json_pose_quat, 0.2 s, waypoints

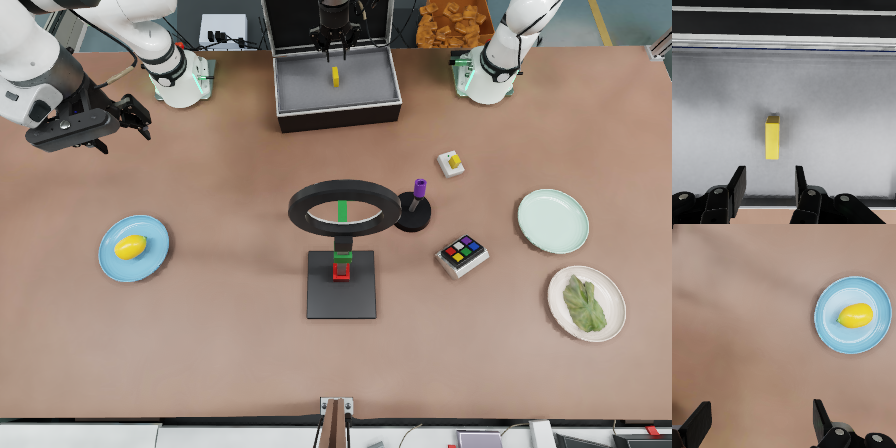R 440 -416 365, -1 0 -100, 35 -94 -1, 85. L 43 11 197, 4 2 -100, -11 99 2, 45. Camera 820 19 943, -33 -1 -94, 0 100 -1
{"right": {"position": [0.440, -0.416, 0.365], "rotation": [0.002, -0.984, -0.179, 0.003], "gripper": 0.085}, "left": {"position": [0.043, 0.011, 0.197], "rotation": [0.021, -0.057, 0.998, 0.010], "gripper": 0.045}}

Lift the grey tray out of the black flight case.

{"left": {"position": [0.033, 0.011, 0.196], "rotation": [0.003, -0.056, 0.998, -0.002]}}
